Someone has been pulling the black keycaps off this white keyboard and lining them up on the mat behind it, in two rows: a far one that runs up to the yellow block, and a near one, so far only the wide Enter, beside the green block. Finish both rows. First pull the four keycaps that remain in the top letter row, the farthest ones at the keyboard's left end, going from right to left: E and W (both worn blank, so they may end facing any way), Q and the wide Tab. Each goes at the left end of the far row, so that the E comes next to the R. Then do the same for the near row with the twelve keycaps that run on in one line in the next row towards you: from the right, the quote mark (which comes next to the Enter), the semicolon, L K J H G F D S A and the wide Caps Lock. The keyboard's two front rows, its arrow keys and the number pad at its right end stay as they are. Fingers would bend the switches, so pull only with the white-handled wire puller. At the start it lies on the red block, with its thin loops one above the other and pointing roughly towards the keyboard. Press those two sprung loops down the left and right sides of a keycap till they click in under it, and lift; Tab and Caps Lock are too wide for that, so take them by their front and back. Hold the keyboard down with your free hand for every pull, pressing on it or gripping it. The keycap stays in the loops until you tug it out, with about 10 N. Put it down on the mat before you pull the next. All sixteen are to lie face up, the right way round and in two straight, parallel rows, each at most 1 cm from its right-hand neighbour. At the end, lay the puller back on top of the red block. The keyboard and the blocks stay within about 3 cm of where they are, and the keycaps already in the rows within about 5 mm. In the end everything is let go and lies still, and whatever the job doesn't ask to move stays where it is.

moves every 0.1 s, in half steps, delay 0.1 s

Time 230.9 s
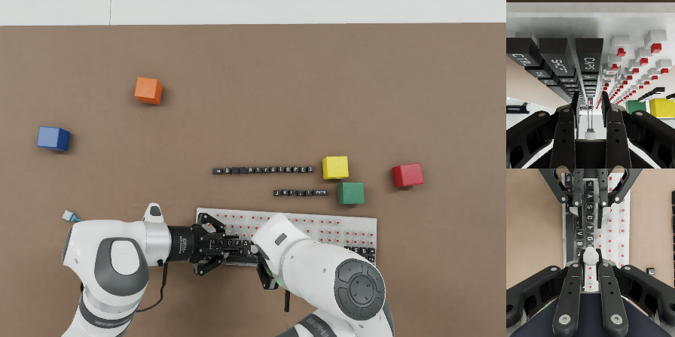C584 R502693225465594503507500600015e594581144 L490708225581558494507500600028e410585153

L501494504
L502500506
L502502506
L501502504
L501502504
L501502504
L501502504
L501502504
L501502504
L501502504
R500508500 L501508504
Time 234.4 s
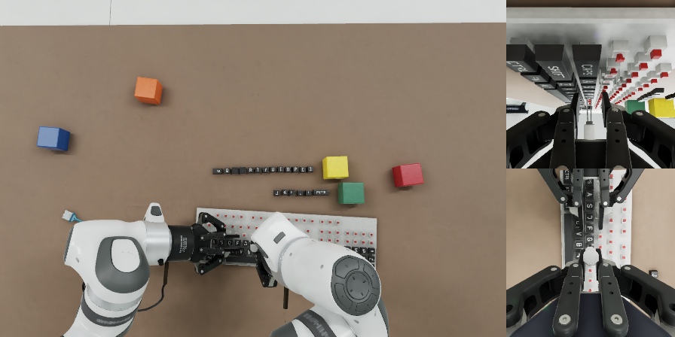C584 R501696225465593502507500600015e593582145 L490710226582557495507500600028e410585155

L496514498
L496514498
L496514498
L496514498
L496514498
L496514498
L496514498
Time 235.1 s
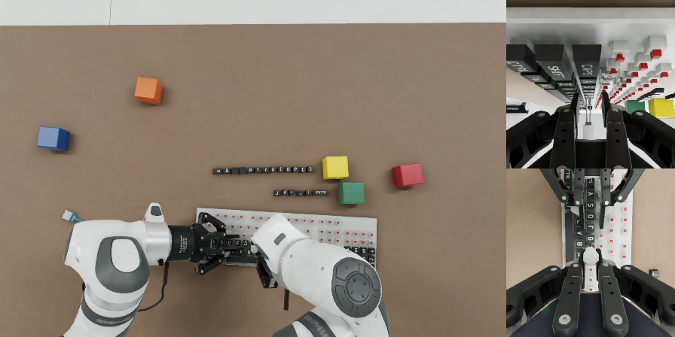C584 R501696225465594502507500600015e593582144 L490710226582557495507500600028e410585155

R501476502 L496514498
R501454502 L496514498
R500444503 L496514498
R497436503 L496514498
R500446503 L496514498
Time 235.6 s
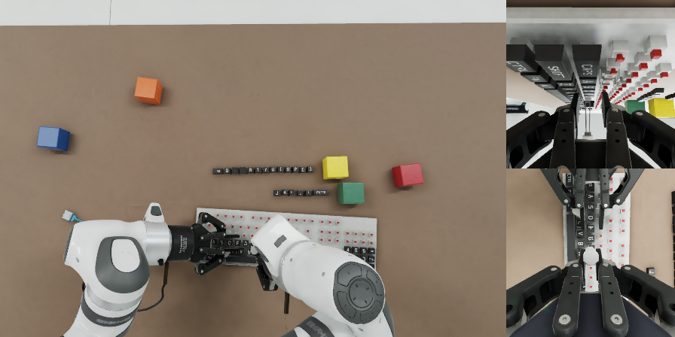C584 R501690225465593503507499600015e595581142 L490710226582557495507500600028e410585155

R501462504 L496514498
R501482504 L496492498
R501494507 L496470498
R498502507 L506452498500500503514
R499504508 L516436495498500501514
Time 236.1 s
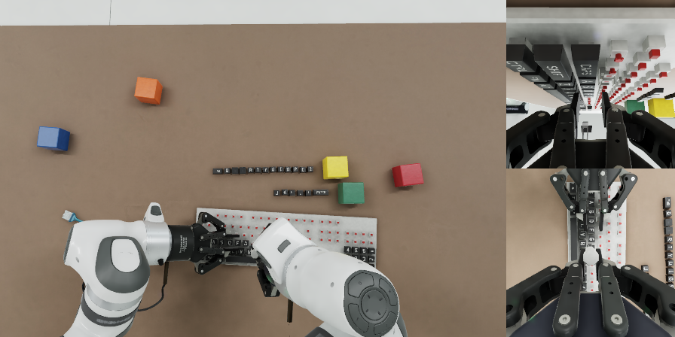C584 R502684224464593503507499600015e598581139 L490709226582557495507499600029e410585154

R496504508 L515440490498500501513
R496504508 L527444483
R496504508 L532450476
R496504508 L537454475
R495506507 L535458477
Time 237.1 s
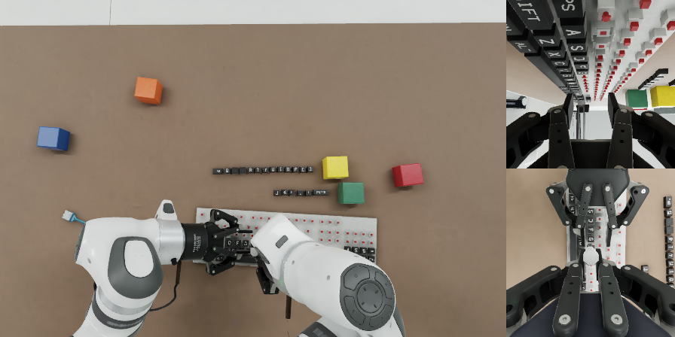C584 R501685225465594502507500600015e597581141 L499704227582557494508498600042e411585153

L523470484
L519472485
L514472486
L511472488
L511472488
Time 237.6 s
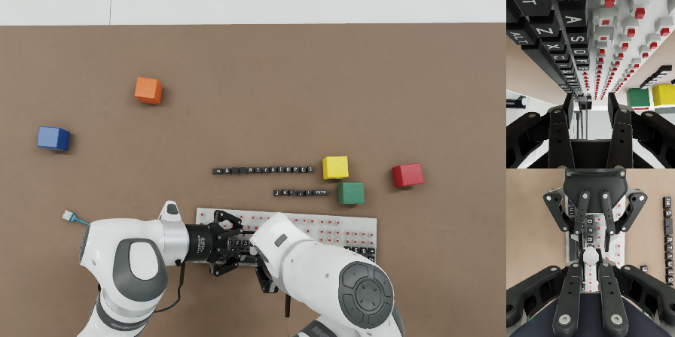C584 R501685225465594502507500600015e597581141 L500704226582557495508498600042e411585153

L510472487
L510474487
L503478487
L498484491
L494494492
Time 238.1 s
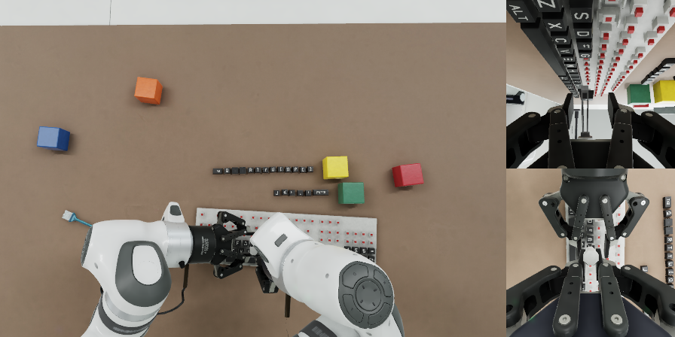C584 R501685225465594502507500600015e597581141 L503700226582556495507500600042e411584151

L490502490
L490508490
L492508494
L496504498
hold
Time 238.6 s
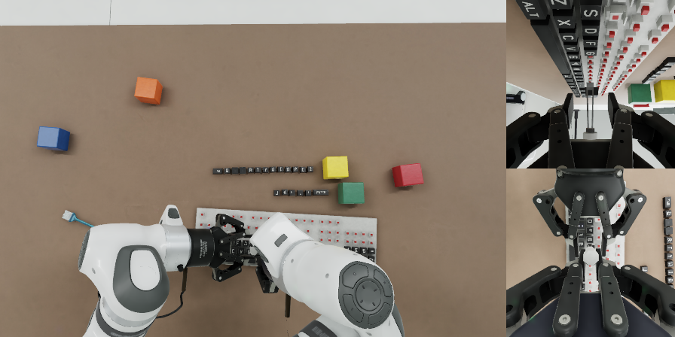C584 R501685225465594502507500600015e597581141 L502700224582557495506500600042e411584149

hold
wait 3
R503502497
R503504497
R502502499
R502502499
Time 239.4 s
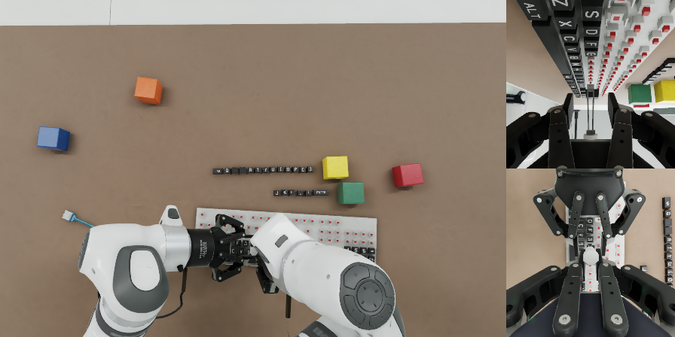C584 R501685225465594502507500600015e597581141 L502700224582557495506500600042e411584149

hold
hold
L500500503500502500460
L500500503500502500460
L500500503500502500460
L501500502500502500475
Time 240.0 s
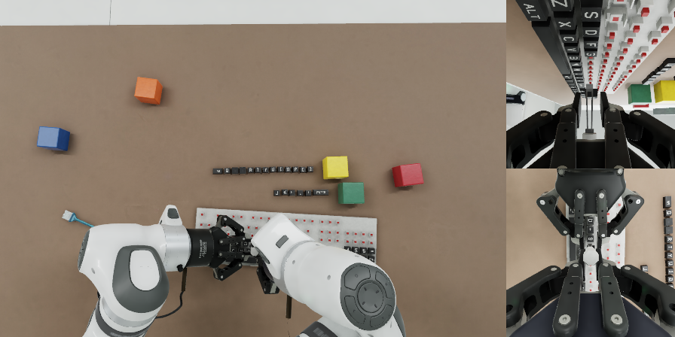C584 R502685225465594502507500600015e597581141 L501700225582557495506500600019e411584149

L501500502500502500487
L501500502500502500487
L503500500500500500487
hold
hold
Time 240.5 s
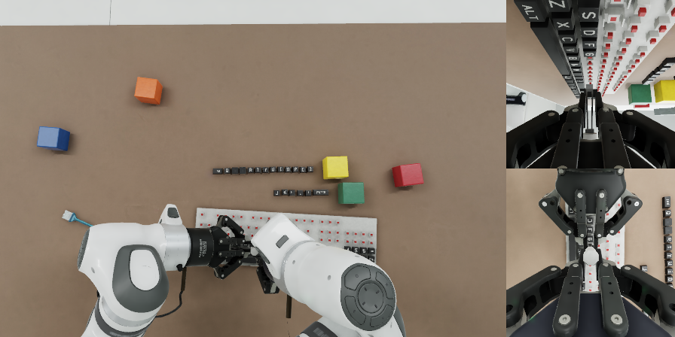C584 R501685225465594503507500600015e597581140 L501700225582558495507499600013e411584149

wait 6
R499480498 L503508500
R499458498 L503514500
R499438498 L503522500
R499420498 L500530500
R496424501 L483534501
R490432500 L463540502
R489444496 L451536522
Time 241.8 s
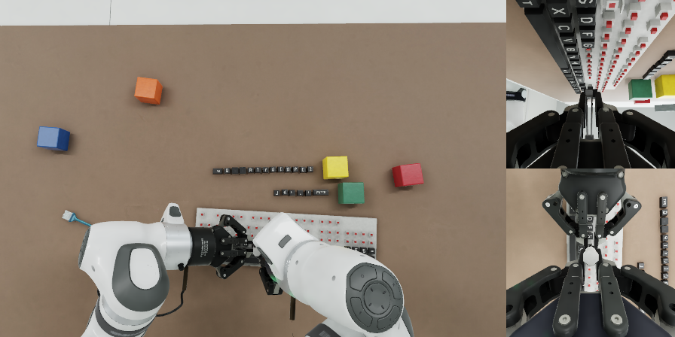C584 R502680226465594502506500600015e599581139 L502699225583556494507500600013e411584149

R495470497 L447520543500496503490
R497488497 L468512565
R496496498496504495490 L493510580500498500490
R496498501 L514512584
R487510503 L534526586497498500490
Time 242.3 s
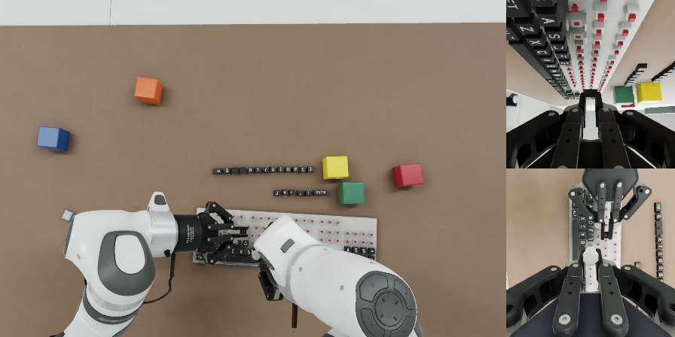C584 R502674225465594502507500600015e600580137 L496699236582557498504498600013e410585154

R481524505 L544538588
R478536505 L547546586494496502490
R474552509 L551556575494496502490
R472560513 L552558561495496504490
R472562513 L551558546495496504490
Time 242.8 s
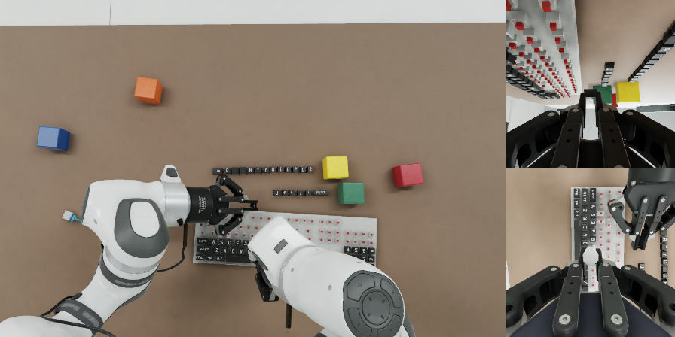C584 R500678224466594502507501600015e598581139 L503703250583556499502498600013e412590167

R475556510 L546552535497498505490
R479542506 L535540523
R483536504 L527538517
R484530503 L520536512498496504490
R486528501 L516536507498496504490
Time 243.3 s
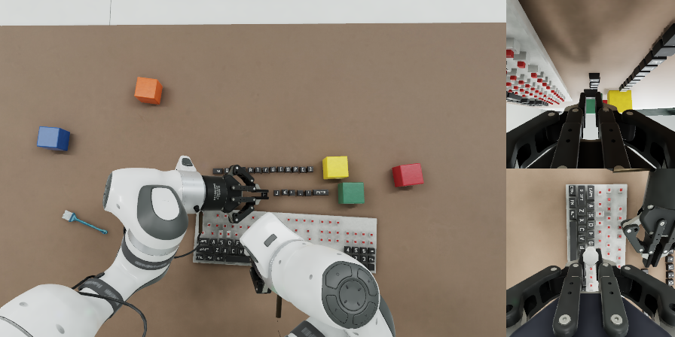C584 R498685225467594502507501600015e595581142 L508708254583556500501499600013e415595175

R486530501 L518536506
R486530501 L519536505
R487526500 L517530505
R487520500 L515526506
R487516500 L512520506
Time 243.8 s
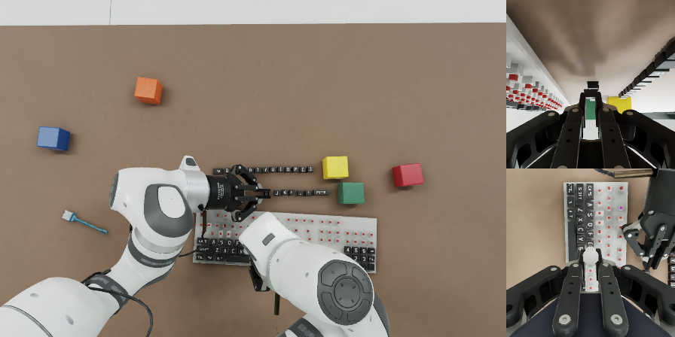C584 R498688226468595502507500600015e594582144 L509712254582557500501500600013e416597177

R487512500501498507490 L511518504
R487512500501498507490 L510524502
R489512499 L510530502
R492512499 L510528502
R494510499 L508522504
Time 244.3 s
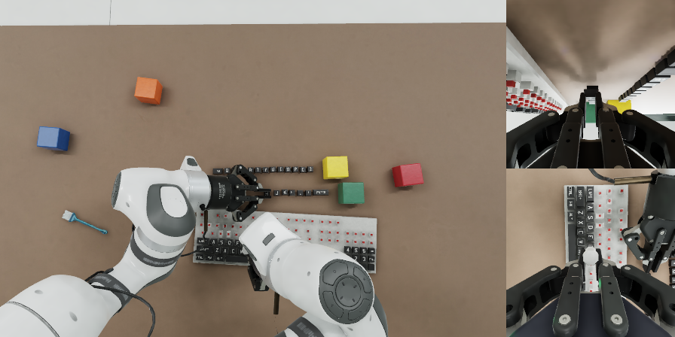C584 R497689225465594502507500600015e593582144 L509713254582557500501500600013e416597178

R497504503 L508516504
L508512504
L507508502
L504506502
hold
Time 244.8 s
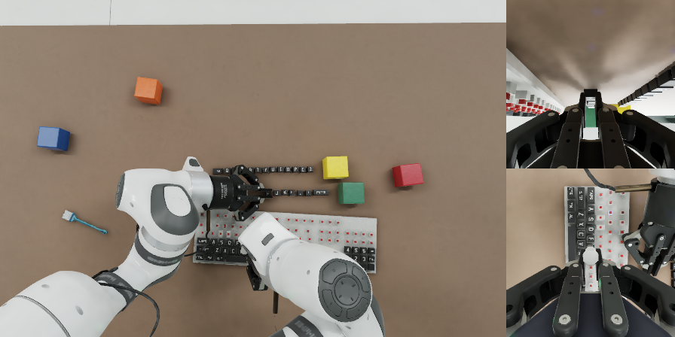C584 R497690225465594502506500600015e593582145 L510715255582557500500500600013e417598179

hold
hold
hold
hold
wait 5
L500498500500498500515
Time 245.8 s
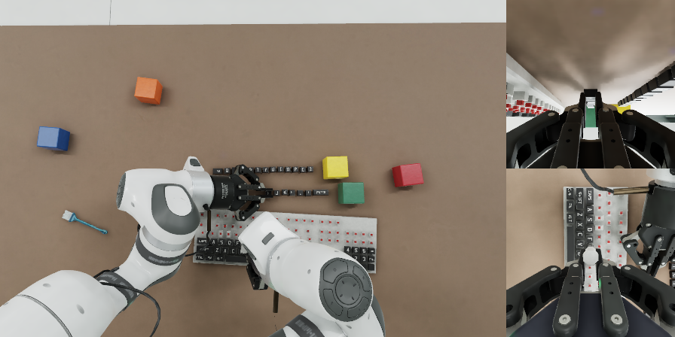C584 R496690226465594502506500600015e593582145 L510715255582557500500499600013e417599179

L500496500500498500515
L499494498500500500515
L500490497500500500507
R500504497 L502478496
R500508497 L502468496
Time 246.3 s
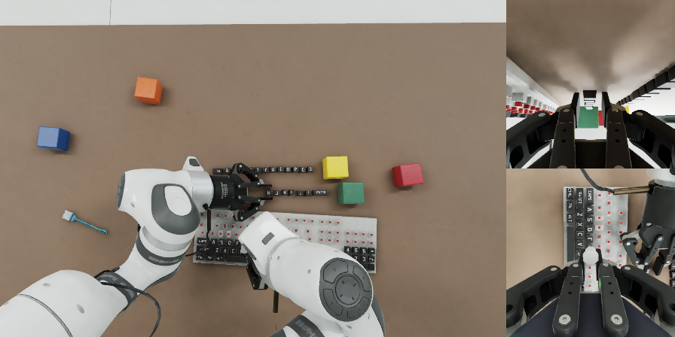C584 R496690226465594502506500600015e593582145 L510715256582557501499499600028e416598178

R500510497 L483446485500502500500
R500514497 L464426475499504498500
R502514499 L441424456497506500500
R502514499 L416430435496506501500
R502514499 L401440416494508502500
R502512499 L417456423494506505500
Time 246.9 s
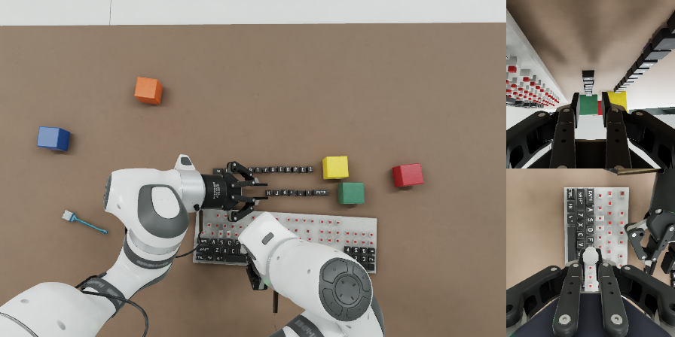C584 R496690226465593502507500600015e593582145 L506708255583556502499497600028e414595174

R502512499 L421466415495508504500
R502510499 L421474410495508504500
R500508500 L416478400495510504500
R500504503 L430478418497508503500
L436482415497508503500
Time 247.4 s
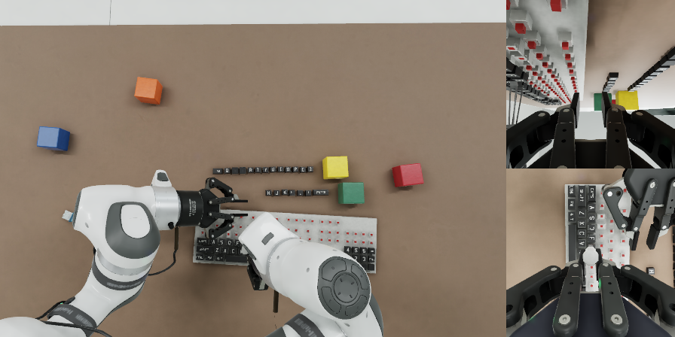C584 R497692225465594501506501600015e592582145 L493705244582557500501499600028e411588163

L445486416498508501500
L450490417498508501500
L454490421498508501500
L459486430500506500500
L466482445
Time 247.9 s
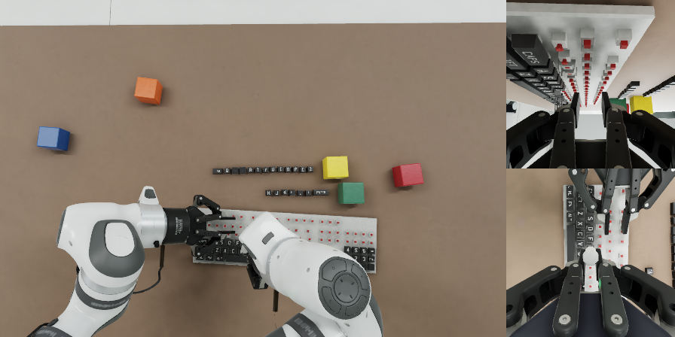C584 R497692226465594502506500600015e592582145 L487707234581558497504499600028e409586157

R499502498 L475484453
R499504498 L483486457
R499506498 L487488459497504497500
R499506498 L490490459
R500506500 L493490459
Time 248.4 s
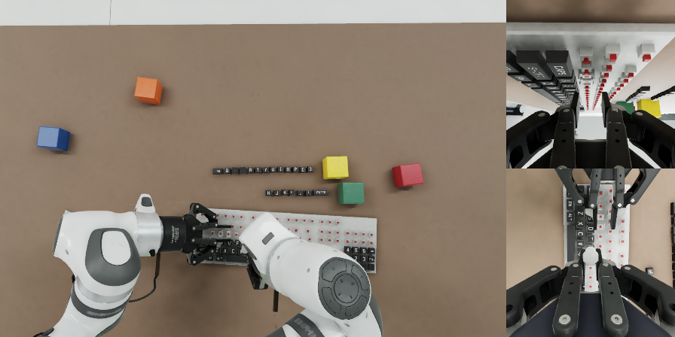C584 R497692225465594502506500600015e592582145 L486709231581559496505499600028e409585155

R500506500 L496492460
R498506501 L495488463
L496486467
L496484473
L496482473
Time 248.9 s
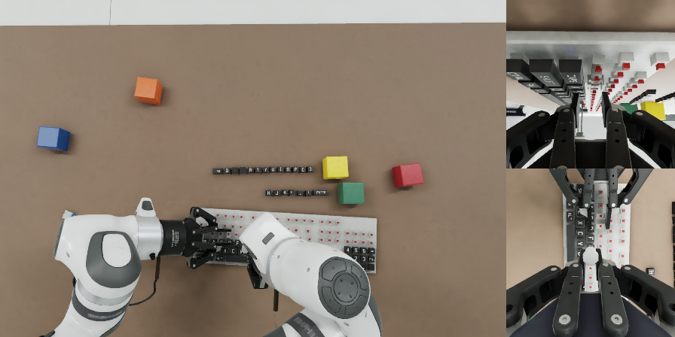C584 R497693225465594502506500600015e592582146 L485710229581558496506500600028e409585155

L496482473
L496482473
L495482475
L495484484
L495488491
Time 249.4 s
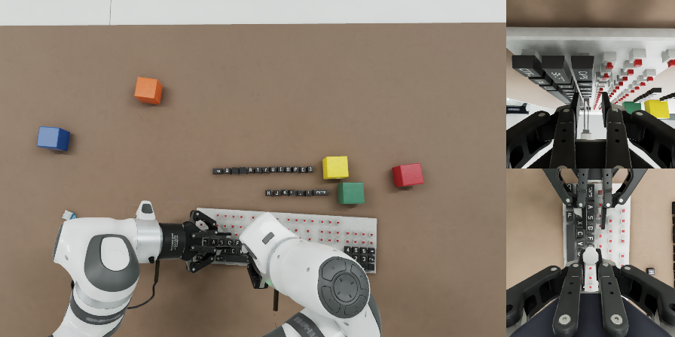C584 R497693225465594502506500600015e592582146 L485709227582558495507500600028e409585153

L497492497
hold
hold
L501504504
L501504504
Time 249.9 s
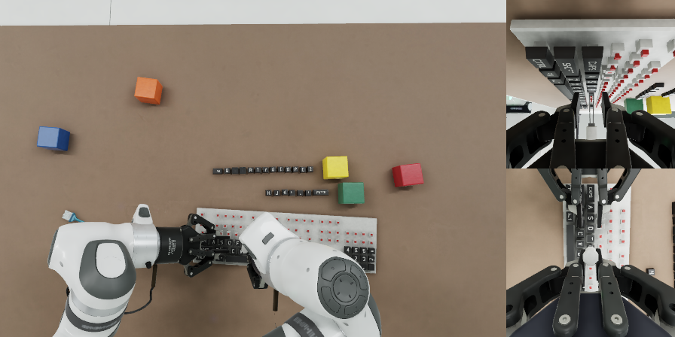C584 R497693225465594502506500600015e592582146 L485707225582558495506499600028e408584150

L501504504
L501504504
L501504504
L501504504
L503504503
L503504503
L503504503
R503508500 L503510503
R503514500 L503516503
